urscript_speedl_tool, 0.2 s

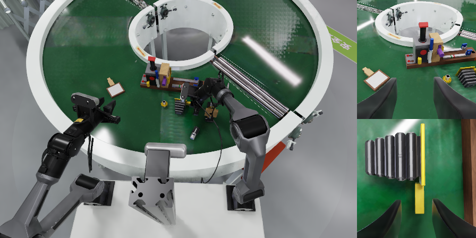R 70 861 551, -31 92 24, 17 -20 97, 34. L -247 640 408, 29 38 88, 95 -1 -31, 40. Camera 921, 1 88 47, 100 -1 0

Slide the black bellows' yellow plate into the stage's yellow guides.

speedl(in_tool([0.005, -0.002, 0.033, 0.00, 0.00, 0.00]), a=5) # right
rq_move(169) # right
speedl(in_tool([0.002, 0.000, 0.000, 0.00, 0.00, 0.00]), a=5) # left
rq_move(149) # left
